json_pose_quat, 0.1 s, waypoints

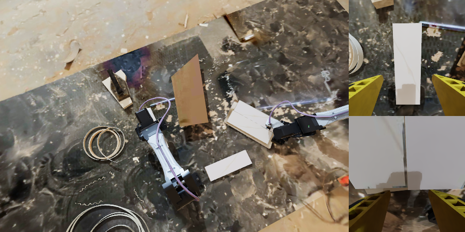R 29 -202 34, 0 0 -100, 54 -84 0, 71. L 341 425 115, 32 0 -95, 2 -100 0, 94. Camera 114 395 1023, 25 -11 -96, -42 -91 0
{"right": {"position": [0.029, -0.202, 0.034], "rotation": [0.001, -0.959, -0.284, 0.000], "gripper": 0.071}, "left": {"position": [0.341, 0.425, 0.115], "rotation": [0.000, 0.987, 0.009, 0.161], "gripper": 0.094}}

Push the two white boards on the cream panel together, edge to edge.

{"right": {"position": [0.037, -0.195, 0.036], "rotation": [0.005, -0.956, -0.292, -0.001], "gripper": 0.070}, "left": {"position": [0.340, 0.426, 0.116], "rotation": [-0.001, 0.987, 0.009, 0.160]}}
